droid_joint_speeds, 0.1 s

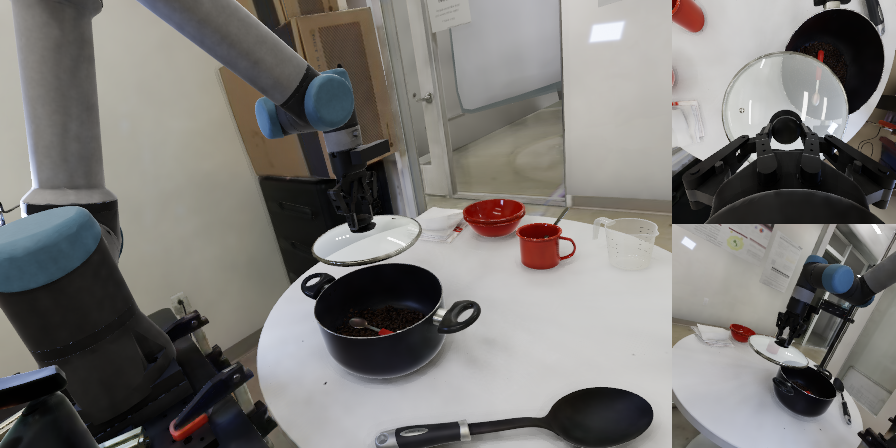R joints -188 -72 120 -138 -90 73, 506 62 212, -2 0 -100, -99 -15 1, 43. Camera 62 -522 467, 51 79 -33, 77 -60 -24

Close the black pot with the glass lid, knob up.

[-0.54, -0.29, 0.51, -0.21, 0.00, -0.54, 0.96]
